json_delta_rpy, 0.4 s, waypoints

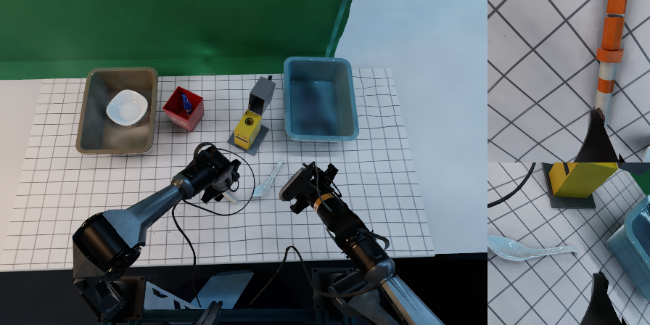R 282 -194 171, 73 21 -66, 61 -63 48, 41. L 279 11 70, 2 -3 -100, 76 -65 4, 42. Camera 73 -32 878, 33 -2 -94, -3 -100 1

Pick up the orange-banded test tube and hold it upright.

{"right": {"position": {"x": -2.3, "y": -4.5, "z": 23.2}, "rotation": {"roll": 12.0, "pitch": 10.1, "yaw": -12.6}, "grip": 0.42}, "left": {"position": {"x": -3.8, "y": 4.5, "z": -4.0}, "rotation": {"roll": 1.5, "pitch": 1.0, "yaw": 0.0}}}
